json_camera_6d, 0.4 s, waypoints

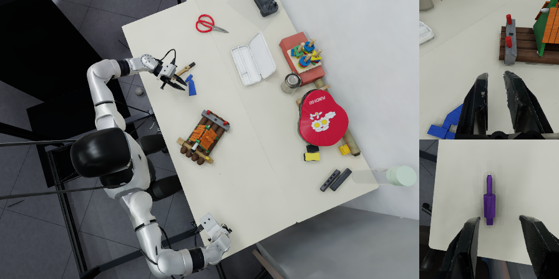R 38 361 923, -1 14 99, 75 -65 10, 39. L -110 -223 978, 82 50 29, -47 87 -16, 16. Camera 1040, 0 -19 -98
{"right": {"position": [0.038, 0.361, 0.923], "rotation": [-0.658, -0.746, 0.103, 0.753, -0.651, 0.101], "gripper": 0.039}, "left": {"position": [-0.110, -0.223, 0.978], "rotation": [0.335, 0.004, -0.942, -0.469, 0.868, -0.163], "gripper": 0.016}}

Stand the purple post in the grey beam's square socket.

{"right": {"position": [0.036, 0.373, 0.926], "rotation": [-0.652, -0.747, 0.132, 0.759, -0.641, 0.119], "gripper": 0.040}, "left": {"position": [-0.110, -0.223, 0.978], "rotation": [0.335, 0.003, -0.942, -0.469, 0.868, -0.163], "gripper": 0.018}}
